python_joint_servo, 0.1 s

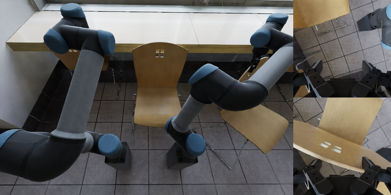R joints -230 -79 71 -85 -101 70, 438 -638 98, -11 -17 -98, -86 51 1, 85. L joints -192 -109 86 -67 -90 97, 340 316 168, 0 0 -100, -94 34 0, 84. Camera -192 48 684, 55 -1 -83, 0 -100 1
right.servo_j([-4.014, -1.387, 1.244, -1.485, -1.769, 1.223])
right.gripper.move(0.085)
left.servo_j([-3.353, -1.910, 1.507, -1.165, -1.568, 1.701])
left.gripper.move(0.084)

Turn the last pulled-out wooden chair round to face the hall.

right.servo_j([-4.011, -1.358, 1.204, -1.467, -1.772, 1.267])
left.gripper.move(0.085)
